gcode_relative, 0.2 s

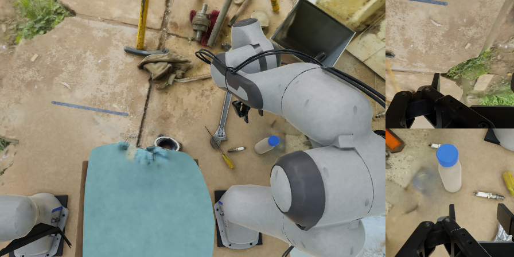R 308 -397 178, -52 -29 -80, -41 91 -7, 57. L 348 411 388, 48 0 -88, 2 100 1, 88. Camera 27 -78 1029, 27 -11 -96, -3 -99 11

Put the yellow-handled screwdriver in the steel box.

T1 G91 G1 X-14.6 Y4.7 Z-14.5 A0.1 B0.3 C0.5 S56.2
T2 G91 G1 X0.0 Y0.0 Z0.0 A0.0 B0.0 C0.0 S87.6
